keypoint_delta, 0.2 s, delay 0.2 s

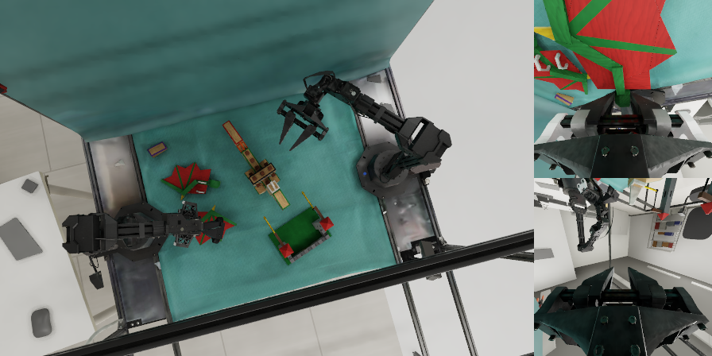R 65 1100 231, -54 15 -83, 84 5 -54, 28. L -294 1410 15, -40 91 7, -18 0 -98, 28. Camera 1495, 1 99 12, 100 -1 0

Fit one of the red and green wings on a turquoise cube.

R500500500504500498496500502 L504479500510502527500503473
